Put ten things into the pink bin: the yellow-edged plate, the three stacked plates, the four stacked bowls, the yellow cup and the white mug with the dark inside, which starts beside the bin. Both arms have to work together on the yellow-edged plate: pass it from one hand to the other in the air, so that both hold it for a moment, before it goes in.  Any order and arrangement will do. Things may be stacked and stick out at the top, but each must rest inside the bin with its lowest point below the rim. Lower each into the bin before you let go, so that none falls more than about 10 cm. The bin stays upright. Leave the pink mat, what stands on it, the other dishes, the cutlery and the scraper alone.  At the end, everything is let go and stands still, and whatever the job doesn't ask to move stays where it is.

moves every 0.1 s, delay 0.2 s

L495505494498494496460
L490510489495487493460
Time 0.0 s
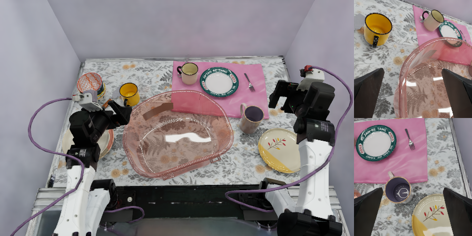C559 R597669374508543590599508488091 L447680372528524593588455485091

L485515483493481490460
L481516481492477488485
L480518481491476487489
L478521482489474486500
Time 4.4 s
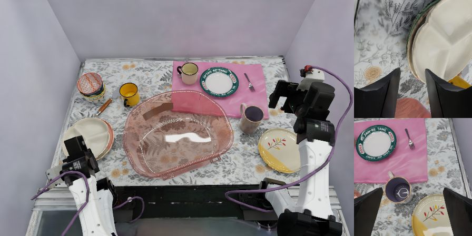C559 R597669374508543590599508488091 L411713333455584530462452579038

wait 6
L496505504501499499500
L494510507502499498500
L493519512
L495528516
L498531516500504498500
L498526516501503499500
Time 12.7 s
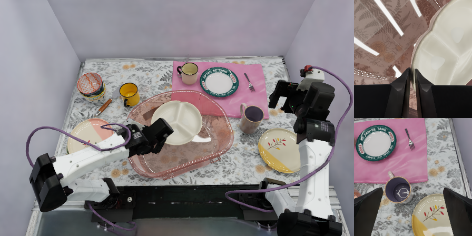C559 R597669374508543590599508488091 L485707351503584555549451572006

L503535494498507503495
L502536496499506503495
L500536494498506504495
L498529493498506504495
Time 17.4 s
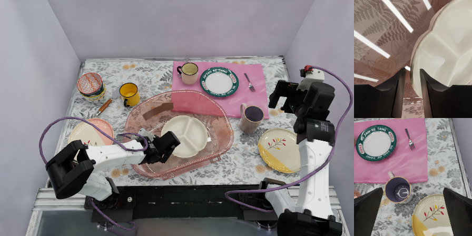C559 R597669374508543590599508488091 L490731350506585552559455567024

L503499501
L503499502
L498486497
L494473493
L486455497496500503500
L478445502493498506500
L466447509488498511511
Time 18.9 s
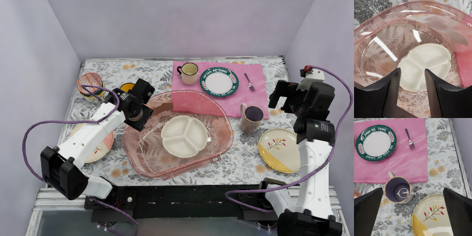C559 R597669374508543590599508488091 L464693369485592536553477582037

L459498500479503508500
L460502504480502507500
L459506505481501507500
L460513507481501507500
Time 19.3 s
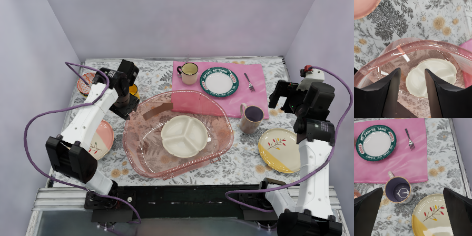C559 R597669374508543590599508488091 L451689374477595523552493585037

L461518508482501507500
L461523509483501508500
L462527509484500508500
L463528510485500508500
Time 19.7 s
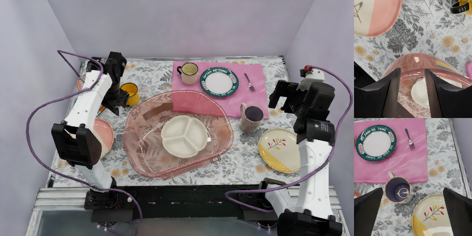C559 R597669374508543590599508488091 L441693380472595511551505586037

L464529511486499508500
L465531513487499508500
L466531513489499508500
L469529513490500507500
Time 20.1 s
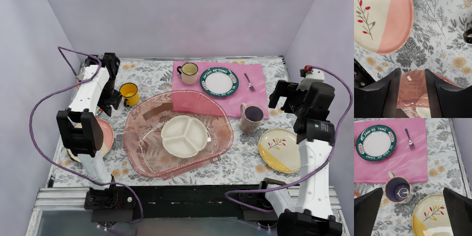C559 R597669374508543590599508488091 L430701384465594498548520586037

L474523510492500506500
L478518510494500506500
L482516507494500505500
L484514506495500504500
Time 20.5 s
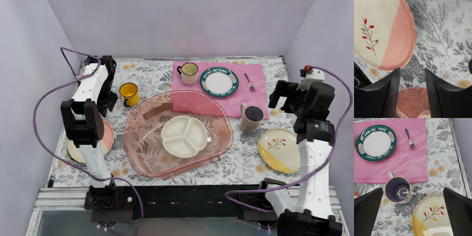C559 R597669374508543590599508488091 L421711388459590489545531584037

L485513504495500503500
L487512502495499503500
L488510502495499503500
L489510502495499503500
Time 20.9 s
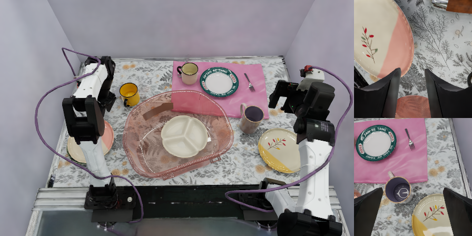C559 R597669374508543590599508488091 L419714390456589487544533584037

L490510502495500502500
L489510500495499502500
L491508499495500502500
L493506499496500501500
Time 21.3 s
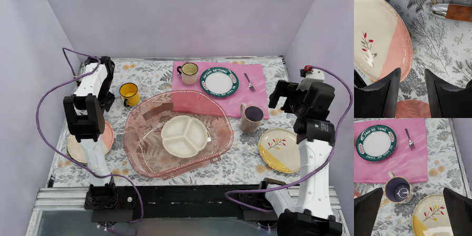C559 R597669374508543590599508488091 L417716391455588485542536583037

L495504498496500501500
L496504498497500501500
L496504497497500501500
L496505497496500501500
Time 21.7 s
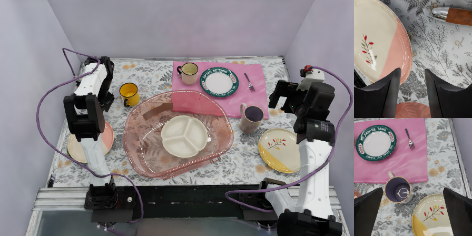C559 R597669374508543590599508488091 L416716392454588485542536583037

L496504497496500501500
L497504497497500500500
L499500497
L500497497
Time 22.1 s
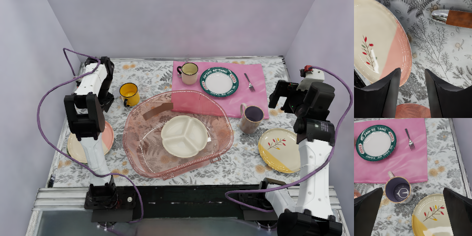C559 R597669374508543590599508488091 L415718392453587484542538582037

L501497497
L501497497
L501498498
L501498499
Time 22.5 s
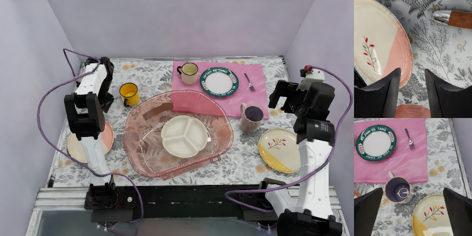C559 R597669374508543590599508488091 L414718392453587482542539582037

L501498499
L501498500
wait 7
L499505497500500500500
L498512495499500499500
L497520491
L496527490
L496527493
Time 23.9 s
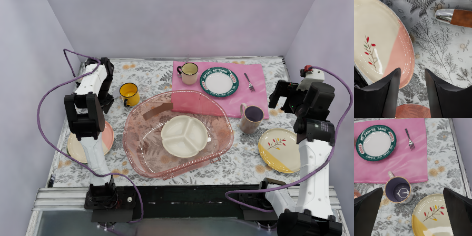C559 R597669374508543590599508488091 L414720390454586480542541581037

L496523497
L497516502504499500500
L498510502503500500500
L498506503503499500495
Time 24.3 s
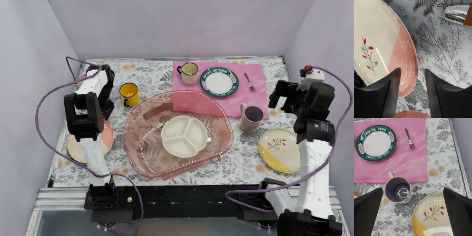C559 R597669374508543590599508488091 L414726386454586479542543580037

L498505501502499500495
L498505499501499500491
L498505498501499500495
L498504498501500500490
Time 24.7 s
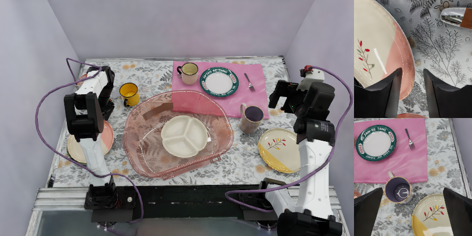C559 R597669374508543590599508488091 L413727387454586480542541581032

L498502499501500500494
L499501501501500500489
L499501501501500500493
L499502500500500500489
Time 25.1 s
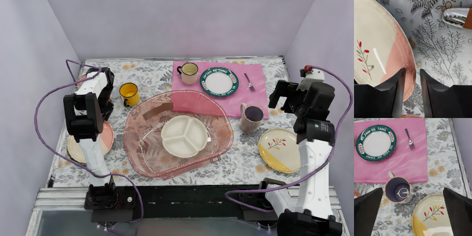C559 R597669374508543590599508488091 L413727387454587480542541581022

L499502499500500500493
L500501500500500500485
L500501500500500500489
L500502500500499500490
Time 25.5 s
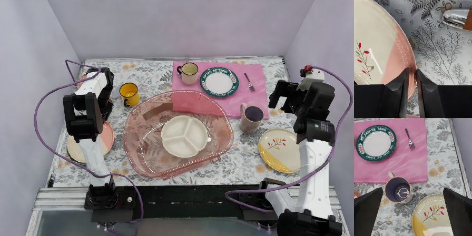C559 R597669374508543590599508488091 L413728387454587481542541581010

L501503500500499500491
L500495499
L499486498500498501491
L491473491498498505491
L483460483495498510491
L478453477494498513492
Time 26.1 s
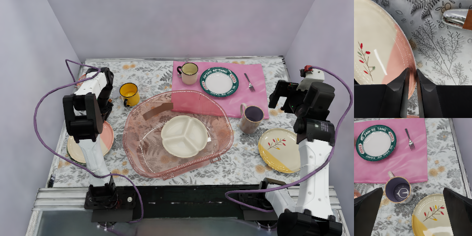C559 R597669374508543590599508488091 L412727387453586481543541580009

L476451473493499514494
L480460475492500512495
L484466476491501509495
L488473479491502507495
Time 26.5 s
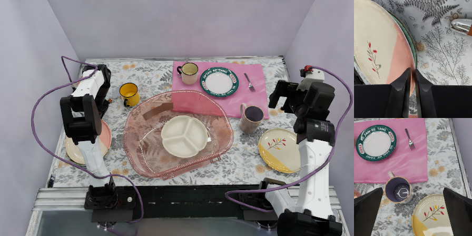C559 R597669374508543590599508488091 L409720385448584481538542583005

L490476482491502506495
L491477482491503506495
L491477482491503506495
L491478483491503505495
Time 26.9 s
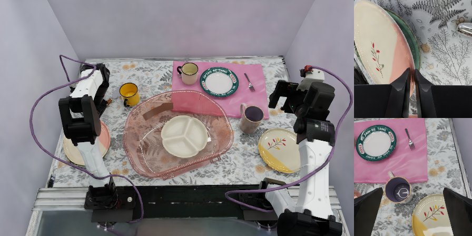C559 R597669374508543590599508488091 L408718384447582480536543583005

L493481485493502504495
L495486487494502503495
L498492489494502501495
L500498492494502500495
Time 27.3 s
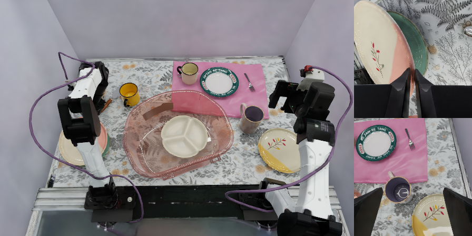C559 R597669374508543590599508488091 L406714383443579479534546582005

L501501496496502499495
L502503500
L501504502
L501504502
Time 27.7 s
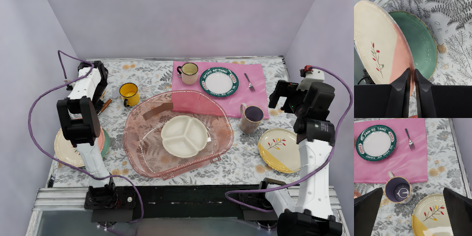C559 R597669374508543590599508488091 L405712380442578476535551579005

L501504502
L501504502
L501504502
L501504502
L501504502
L501504502
L501504502
L501503501
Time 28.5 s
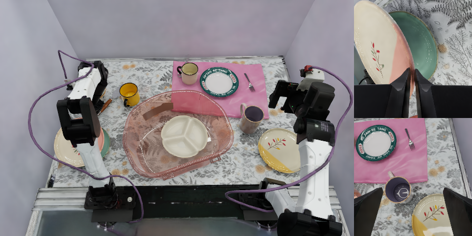C559 R597669374508543590599508488091 L405712380442578476536551578005

L501503500
L501503500
L501503499
L501503499
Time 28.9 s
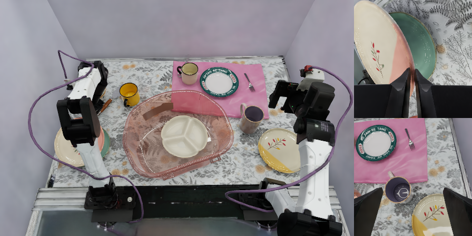C559 R597669374508543590599508488091 L405712380442578477536550579005

L501502499
L501502499
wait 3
L508493503498507499495
L515486507497514498495
L520478511496521497495
L525471514496526496495
L525466514496528495495
L523465511496528495495
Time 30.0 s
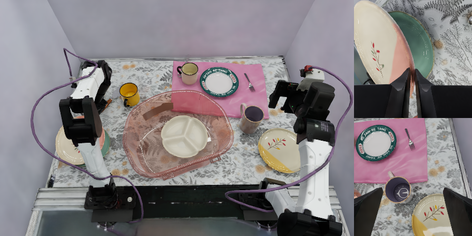C559 R597669374508543590599508488091 L409711382441578481545552573005

L522464509495528495495
L522463508496529494495
L523461507498529494495
L524461507499530494495
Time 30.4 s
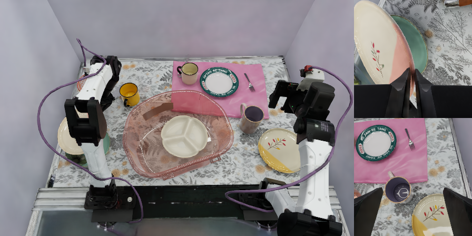C559 R597669374508543590599508488091 L417705387441580493566554552005

L525459506500529494495
L525458506501529493495
L525459505502529493495
L525461504502530493495
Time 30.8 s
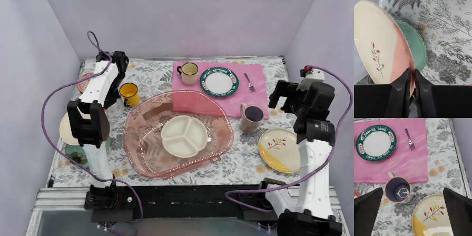C559 R597669374508543590599508488091 L424700388444583502579552531005

L525461502502530493495
L527461503503530493495
L527462502504529493495
L528463501505529493495
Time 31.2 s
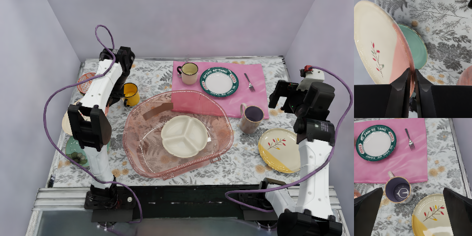C559 R597669374508543590599508488091 L431694388451587511587548505005

L527464499505529492495
L527464498506529492495
L528464498507529491495
L528464498508529491495
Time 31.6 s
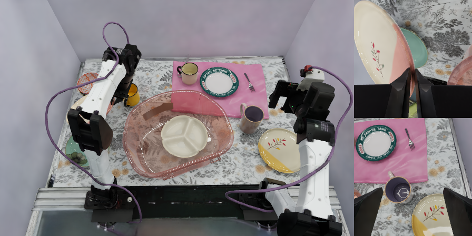C559 R597669374508543590599508488091 L438689385460590518588543478005

L529465498508529491495
L529467498508529491495
L529468498509529490495
L529468498509529489495
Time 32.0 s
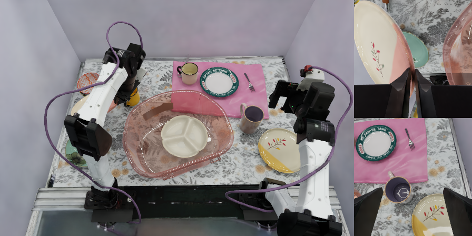C559 R597669374508543590599508488091 L445684381471593523580537453005

L529468498510529489495
L529469497510529489495
L531471498510530488495
L531472498511530487495
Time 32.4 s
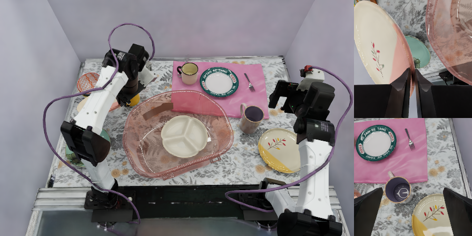C559 R597669374508543590599508488091 L451679376482595525566530432005

L532473497511530487495
L532474497511530487495
L532477496510530487495
L532479496509530486495
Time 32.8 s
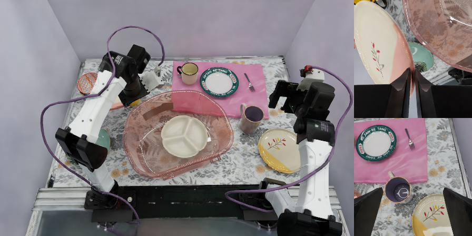C559 R597669374508543590599508488091 L456675372495596526547526416005

L533481496509530486495
L534481496510530485495
L536481496510530484495
L536481496510530483495
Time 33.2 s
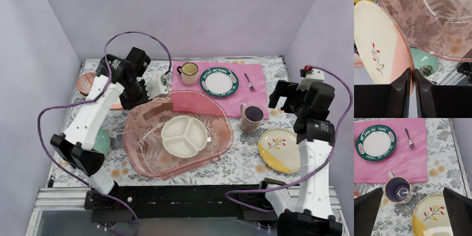C559 R597669374508543590599508488091 L460673366506597523524521405005

L537482496510530482495
L538484496510530481495
L539485495510531480495
L540485495510531479495
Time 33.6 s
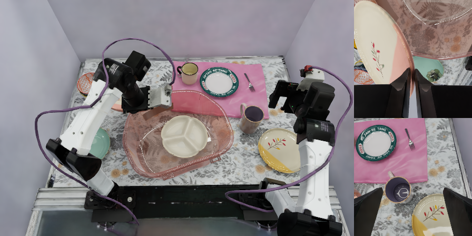C559 R597669374508543590599508488091 L464673361517597516500517401005

L543488493510532477495
L547492492509532476495
L549497491509533475495
L552499491509533474495
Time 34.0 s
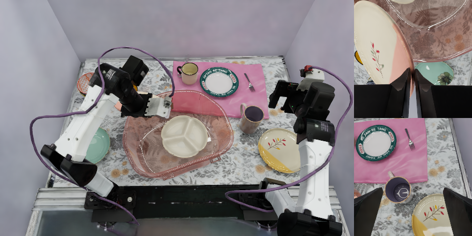C559 R597669374508543590599508488091 L466673357525596511477518404005

L554505491508534473495
L554509493509533472496
L554518496507532472496
L553524502507530472497
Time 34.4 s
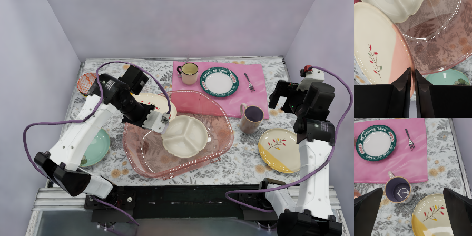C559 R597669374508543590599508488091 L470678351535594504453521414004

L548514510508523473497
L546511517511520473497
L549508525514519471497
L549514527514519470497
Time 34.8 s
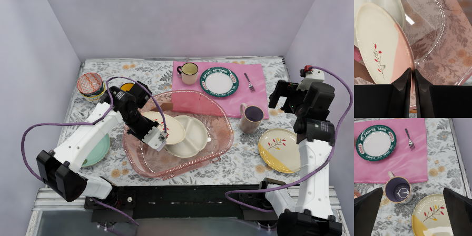C559 R597669374508543590599508488091 L473693344539591486435516425004

L547518527512517471496
L546520527511515472496
L545509526511512473497
L545510522511510474497
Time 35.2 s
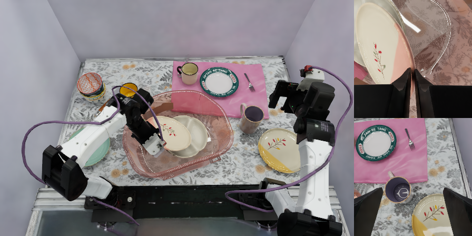C559 R597669374508543590599508488091 L476704346543589481427521435004

L541512515508508477497
L536507511505506479497
L533508507503504482497
L531508503501502483497
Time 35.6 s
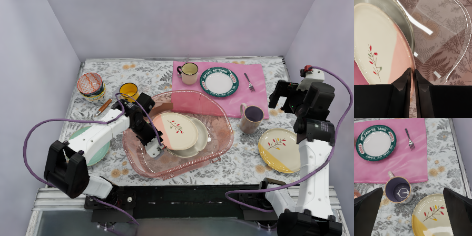C559 R597669374508543590599508488091 L480713350549586484424532443004

L529512499500501485496
L527507498499501485496
L526503498498501486496
L525502497497500487496
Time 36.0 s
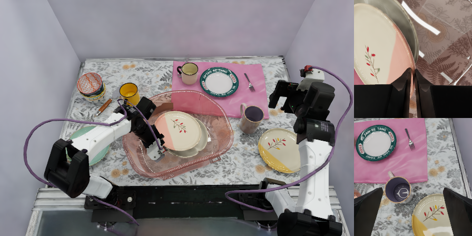C559 R597669374508543590599508488091 L482718351552584486424538447005

L524503496497500487496
L524505494496500488496
L523504494496499488496
L522504494495499488495
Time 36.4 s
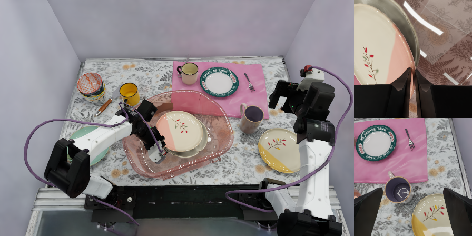C559 R597669374508543590599508488091 L483720351553584487424540448005

L522504494495499489495
L520501494495499489495
L520499494494499489495
L519498494494499489495
